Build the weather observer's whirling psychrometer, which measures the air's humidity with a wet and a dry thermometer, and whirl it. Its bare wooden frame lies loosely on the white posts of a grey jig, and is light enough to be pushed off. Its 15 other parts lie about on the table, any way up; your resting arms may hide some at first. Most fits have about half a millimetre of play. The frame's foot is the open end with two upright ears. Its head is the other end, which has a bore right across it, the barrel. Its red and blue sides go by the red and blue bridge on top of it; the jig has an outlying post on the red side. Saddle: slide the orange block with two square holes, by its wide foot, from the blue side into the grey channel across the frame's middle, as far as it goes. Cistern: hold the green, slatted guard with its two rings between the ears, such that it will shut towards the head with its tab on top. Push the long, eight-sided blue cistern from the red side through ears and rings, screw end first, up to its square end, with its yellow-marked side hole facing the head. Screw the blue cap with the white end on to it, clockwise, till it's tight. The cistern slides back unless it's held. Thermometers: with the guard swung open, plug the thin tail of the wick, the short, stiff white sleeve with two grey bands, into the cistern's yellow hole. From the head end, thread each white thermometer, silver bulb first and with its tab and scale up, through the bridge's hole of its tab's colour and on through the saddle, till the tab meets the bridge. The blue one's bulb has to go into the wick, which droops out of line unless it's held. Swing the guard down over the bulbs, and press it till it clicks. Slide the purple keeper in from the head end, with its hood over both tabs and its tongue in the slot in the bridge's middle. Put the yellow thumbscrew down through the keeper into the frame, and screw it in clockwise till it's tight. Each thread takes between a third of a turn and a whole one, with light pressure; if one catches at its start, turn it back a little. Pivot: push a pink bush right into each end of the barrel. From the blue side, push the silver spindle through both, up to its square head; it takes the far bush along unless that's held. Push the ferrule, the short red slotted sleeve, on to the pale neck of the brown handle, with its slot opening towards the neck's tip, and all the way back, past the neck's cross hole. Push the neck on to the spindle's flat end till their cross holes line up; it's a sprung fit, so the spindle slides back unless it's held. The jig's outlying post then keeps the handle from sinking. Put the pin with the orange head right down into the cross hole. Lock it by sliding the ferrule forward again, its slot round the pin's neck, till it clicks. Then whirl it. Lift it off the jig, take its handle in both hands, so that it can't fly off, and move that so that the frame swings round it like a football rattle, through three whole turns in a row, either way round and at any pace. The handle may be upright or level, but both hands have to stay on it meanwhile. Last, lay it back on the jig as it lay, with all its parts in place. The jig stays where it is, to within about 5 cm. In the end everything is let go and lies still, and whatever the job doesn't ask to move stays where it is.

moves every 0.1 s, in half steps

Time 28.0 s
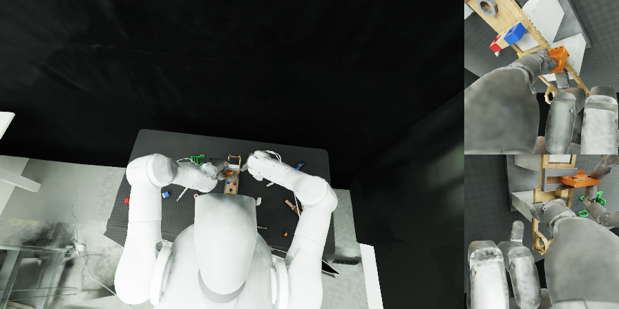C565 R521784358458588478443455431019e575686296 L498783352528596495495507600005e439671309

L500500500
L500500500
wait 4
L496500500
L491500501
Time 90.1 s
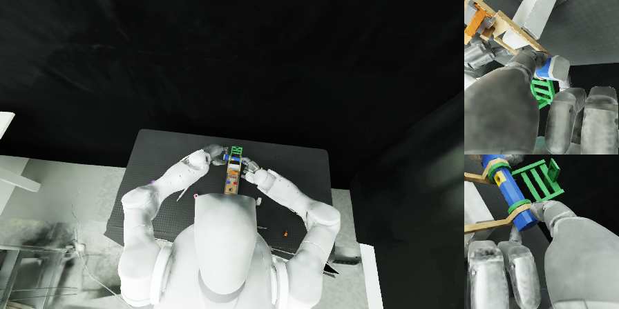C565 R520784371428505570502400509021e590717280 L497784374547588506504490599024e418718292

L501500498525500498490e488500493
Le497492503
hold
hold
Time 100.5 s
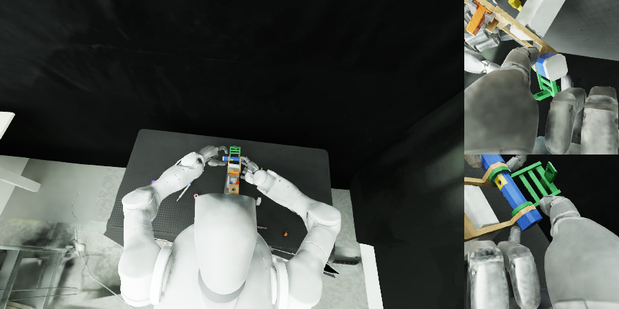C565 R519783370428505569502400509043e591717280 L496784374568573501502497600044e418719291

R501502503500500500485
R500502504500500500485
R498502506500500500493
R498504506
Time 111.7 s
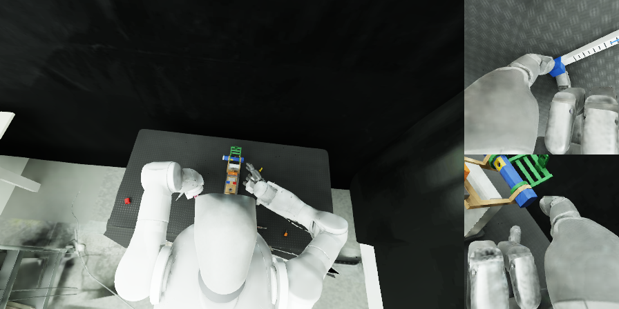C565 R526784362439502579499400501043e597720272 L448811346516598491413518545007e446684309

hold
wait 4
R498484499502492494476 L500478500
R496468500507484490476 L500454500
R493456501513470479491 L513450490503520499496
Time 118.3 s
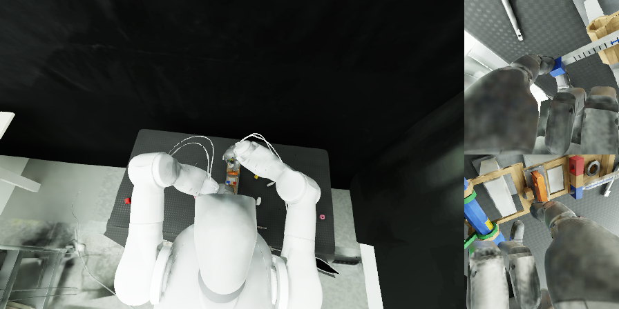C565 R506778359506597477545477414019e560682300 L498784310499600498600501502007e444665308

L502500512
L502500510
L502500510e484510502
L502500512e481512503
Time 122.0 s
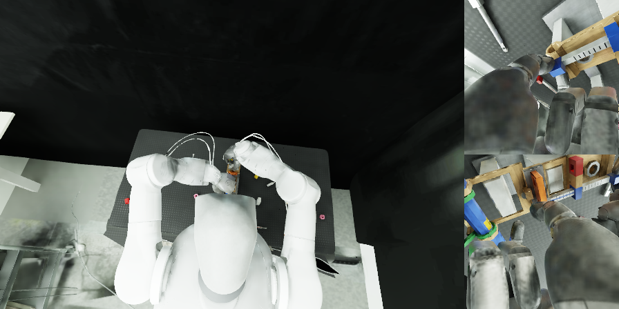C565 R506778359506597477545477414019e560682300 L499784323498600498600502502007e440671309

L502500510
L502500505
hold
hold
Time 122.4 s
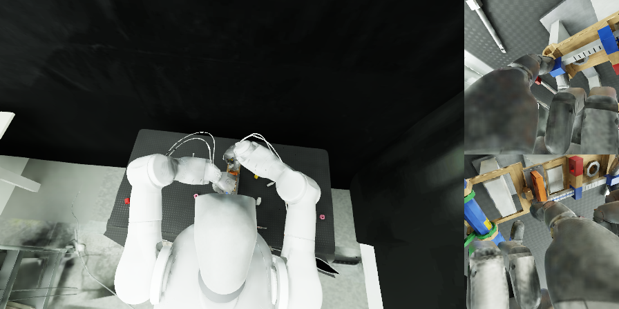C565 R506778359506597477545477414019e560682300 L500784324498600498600502502007e440671309

hold
L501498498500500500514
L500500500500500500507
L499498502500500500511
L498496504500500500507
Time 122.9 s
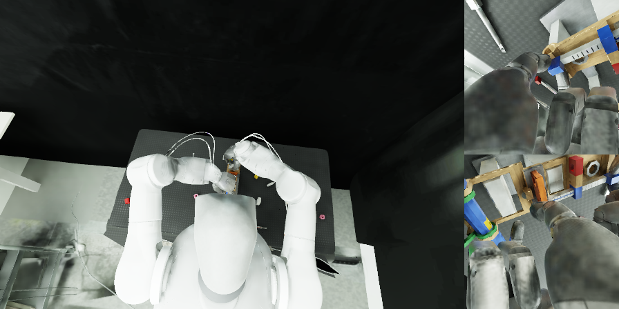C565 R506778359506597477545477414019e560682300 L500784324498600498600502502015e440671309

L499498502500500500505
hold
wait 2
R520494493505500498506 L499478502
R541488485510500496506 L499456502
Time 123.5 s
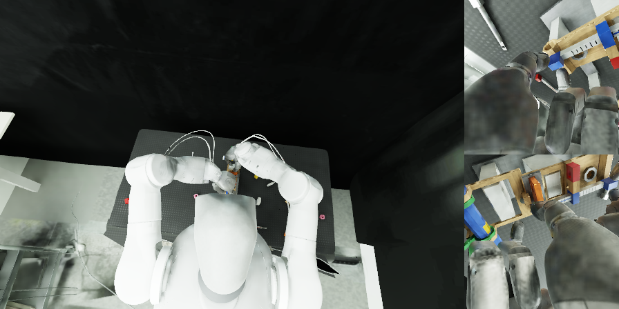C565 R508777357507598479545478413022e563680299 L500781325498600497600502501017e439669308

R575496477517502492500 L501446503
R596510467520504489500 L501446503
R612526461524504490500 L499470502
R617540458526504489500 L497492501
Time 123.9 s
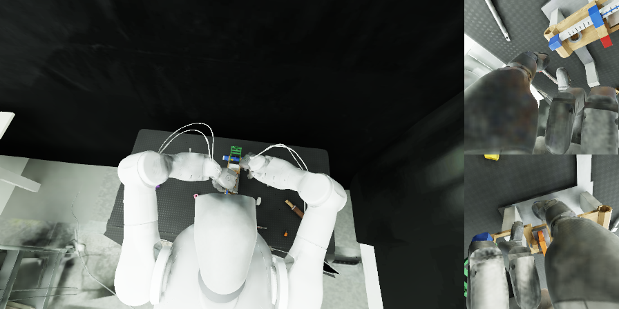C565 R529781350515599495542489410024e577674294 L500773325498600498600502502017e437662307

R616556458524504489500
R611566458523504488500
R585566464517502492500 Le511494500
R560562476513502495500 Le513494499
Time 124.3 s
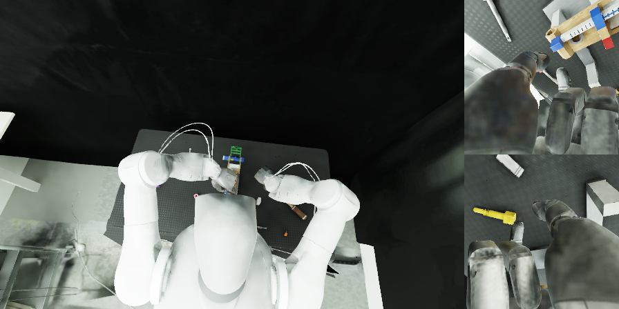C565 R550795342523597510540500408024e586677291 L500773325498600497600502502017e438662307

R531534489508502497500
R507510494
hold
hold
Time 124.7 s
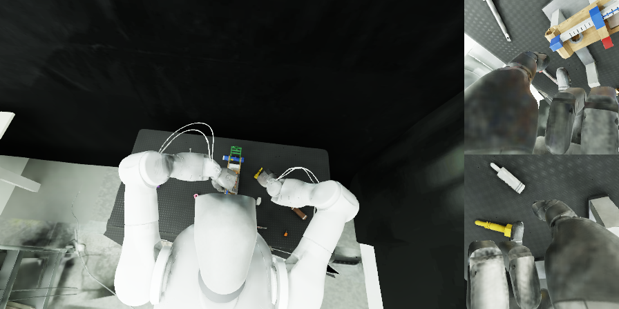C565 R552797341524596511539501408024e586680291 L500773325498600498600502502017e438662307

hold
hold
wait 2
R518512510499498502500
R535526519
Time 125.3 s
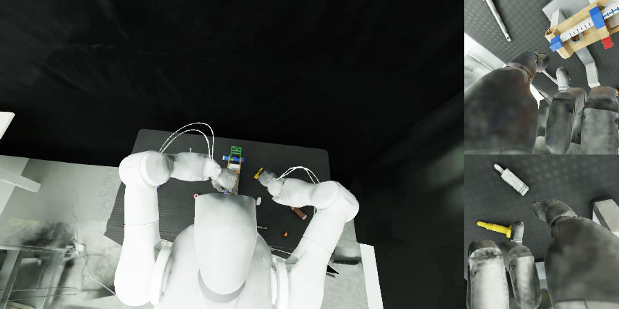C565 R553798342523597512540502408024e587681290 L500773325498600498600502502017e438661307

R539536516
R531540513
R519536506
R508530501
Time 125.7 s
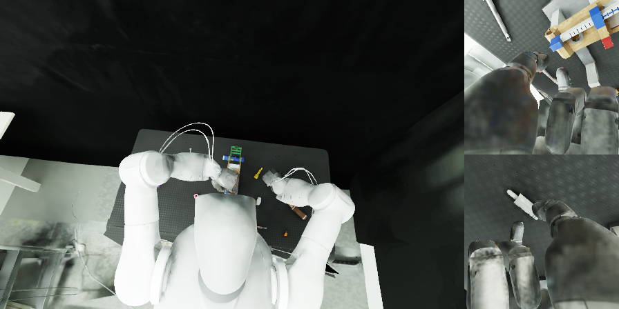C565 R560806345523597512540502408024e586688291 L500773325498600498600502502018e438661307

R503522499
R503518499
R502514501
R500512500
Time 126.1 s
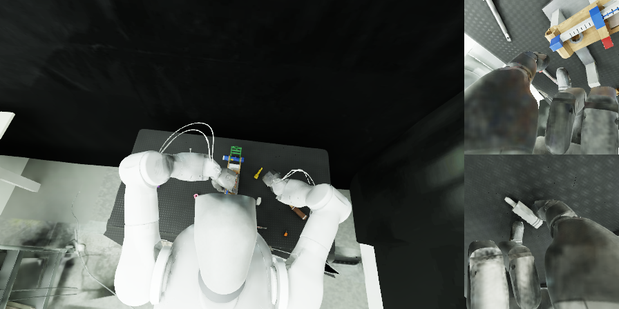C565 R561810345523597512540502408024e586691291 L500773325498600498600502502018e438661307

R500506500
hold
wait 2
R500502500498500499491
R498506499498500499491
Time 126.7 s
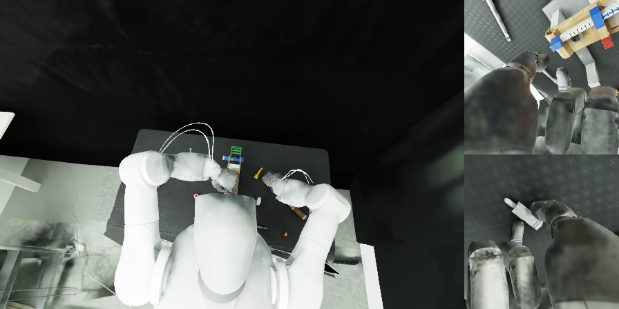C565 R561811345523597511540501408019e585691291 L500773325498600498600502502018e438661307

R498506499
R498506499
R498504499
R500502500500500500484
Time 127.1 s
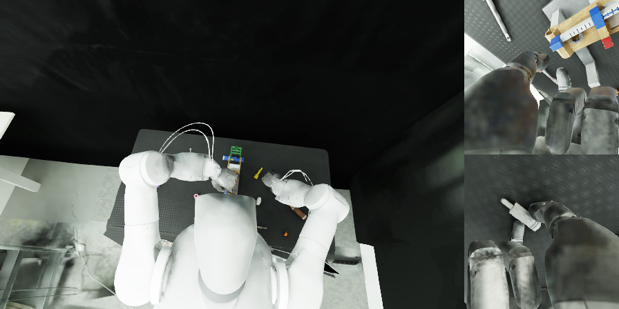C565 R560812345523597511540501408013e585692291 L500773325498600498600502502018e438661307

R500502500501500498484
R500502500500500500493
R500500500500500500493
R500500500500500500493
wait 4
R500478500 L501498518500494500500
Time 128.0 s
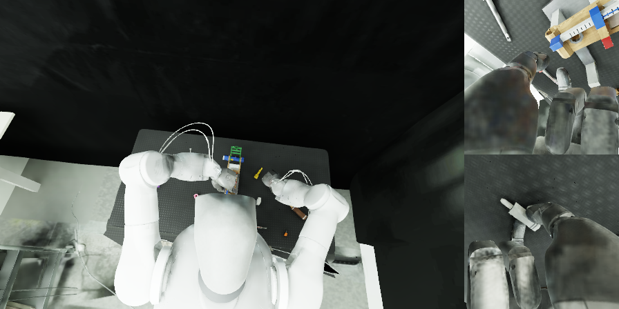C565 R560811345523597511540501408010e585691291 L500772326498600498600502503018e438662307

R500458500 L502498536501486498500
R483438508502490501493 L500498561502474496500
R464428513503482503493 L501496581500466494500
R441428521506470507493 L499494595500460494500
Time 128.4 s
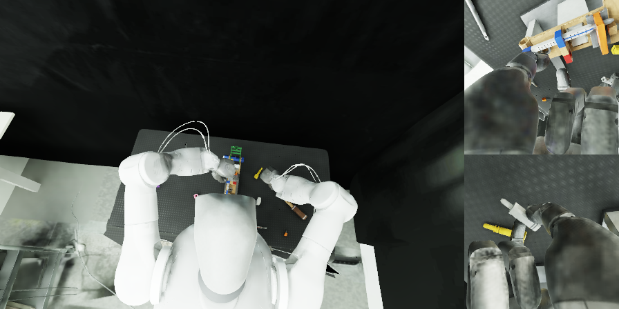C565 R555798347520597514549503413010e586682291 L500771340502600499597498523018e437665308

R424434525507462509493 L500496602502456494500
R416442525509460510493 L501496607502454494500
R413448526509458510493 L501494607500454494500
R411456525507456509493 L501494605500456494500
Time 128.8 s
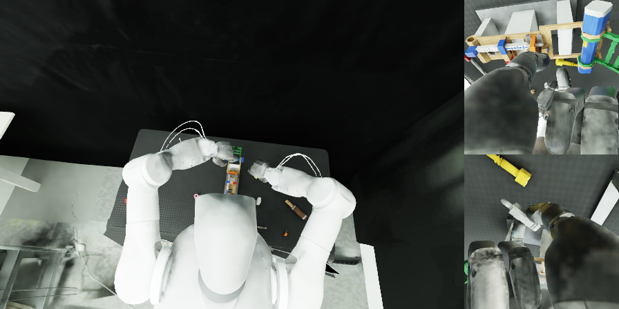C565 R537786352506597524573512432010e582677293 L501770364507600502583493555018e437672309

R410460527509456510493 L501496605500456494500
R408468526509456510493 L502498603500456494500
R407474524507456509493 L502498603502456494500
R406484523507454509493 L504498584502464494500
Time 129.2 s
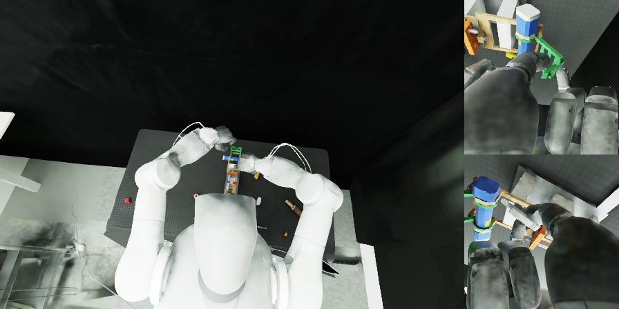C565 R517780359490595529589521461010e573680296 L501768386511599506561488579018e443682309

R405492525509454510493 L503500564500472496500
R430516512505466509493 L502502531499484497500
R456536501502478505493 L504504502
R481536494501488503493
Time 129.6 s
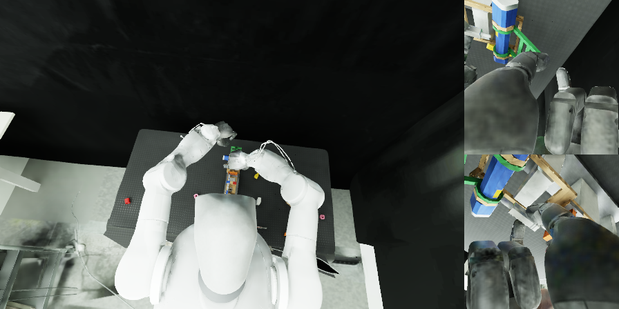C565 R505782362479593529594527481010e564689299 L501769392512599507553488584018e447687309

R493528491e506532496
R502514496e513520495
R503506499
hold
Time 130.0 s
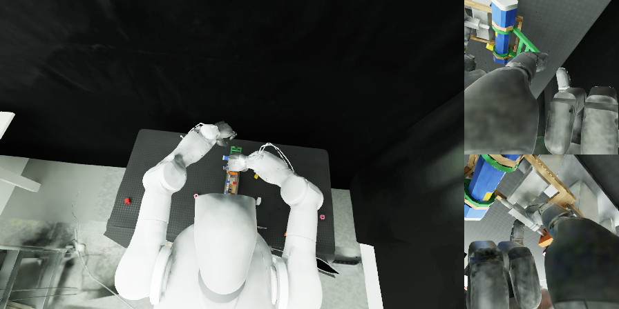C565 R504786360478593529595528483010e565693299 L501768392512599507553488584018e447687309

hold
hold
R500498504
R501498509
R500500506
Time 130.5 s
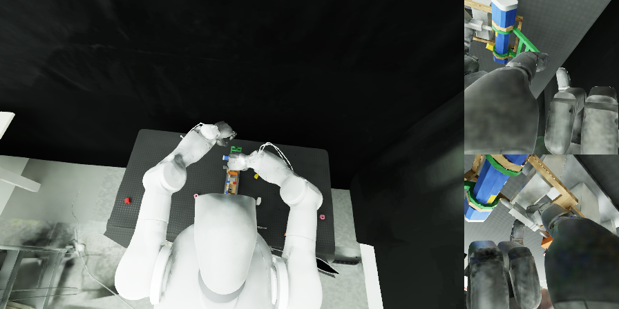C565 R505786362479593529595527483009e565694299 L501768392512599507553488584018e447687309

hold
hold
hold
R499498502
R498498504501500503493
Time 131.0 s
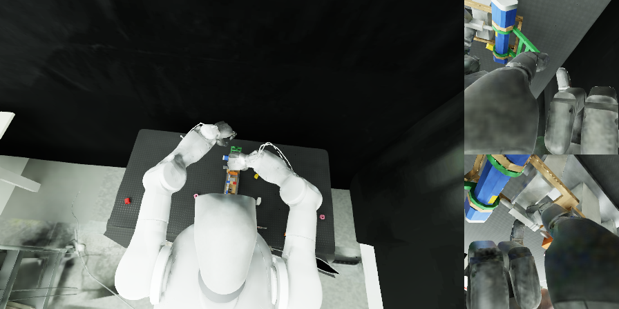C565 R504786362478593529595528483009e565694299 L501768392512599507553488584018e447687309

hold
hold
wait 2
R501500507
R502500512
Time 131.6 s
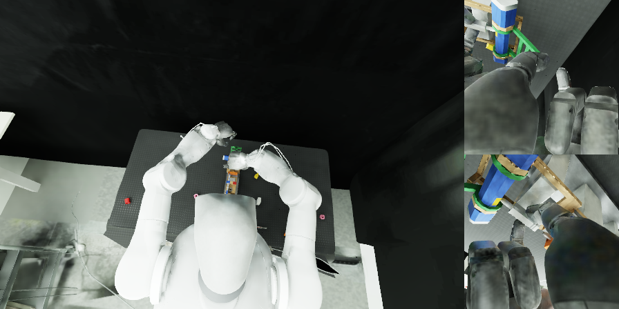C565 R505786363478593530594528483009e564695299 L501768392512599507553488584018e447687309

R501500509
R501500509
R500500506
hold
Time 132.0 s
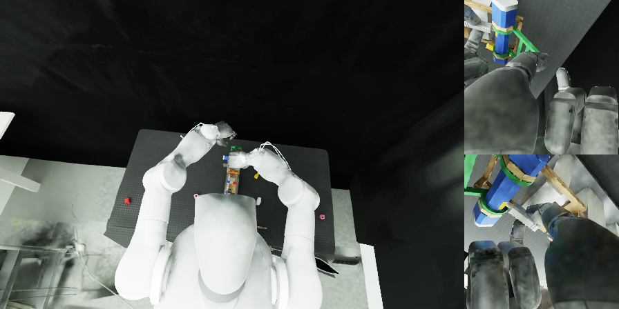C565 R505786365477593530594528483009e563696299 L501768392512599507553488584018e447687309

hold
hold
R501500503
R501500507
R501500509
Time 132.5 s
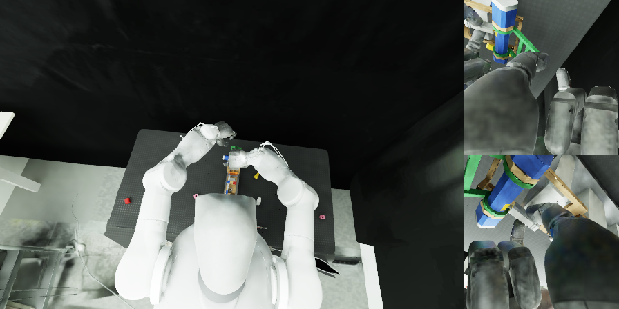C565 R505786365477593530594528483009e563697299 L501768392512599507553488584018e447687309

R501500509
R500500504
hold
hold
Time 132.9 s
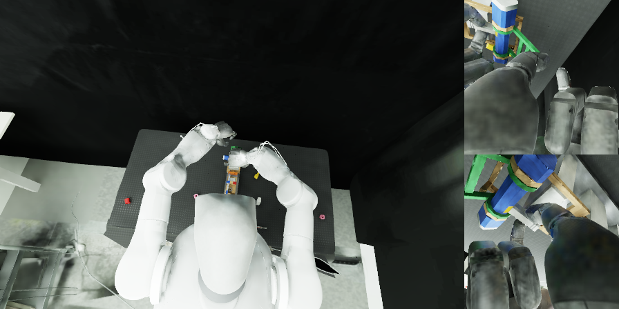C565 R505786366477593529594528483009e562698299 L501768392512599507553488584018e446687309

hold
L500476496502502501488
L500454489502504501488
L498422480503506503500
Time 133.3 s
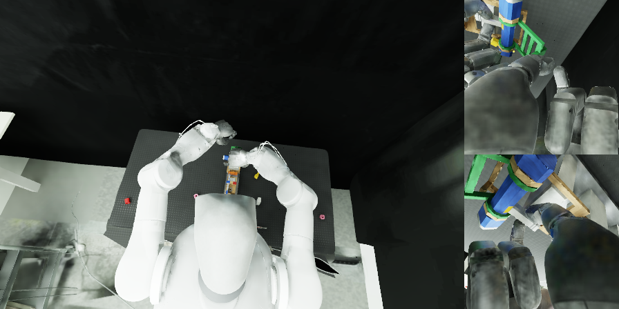C565 R505786366477593529594528483009e562698299 L502762390511599507554488583003e443679309

L497402466502508505505
L492388451506512507500
L492390431507516509500
L492402416509520510500
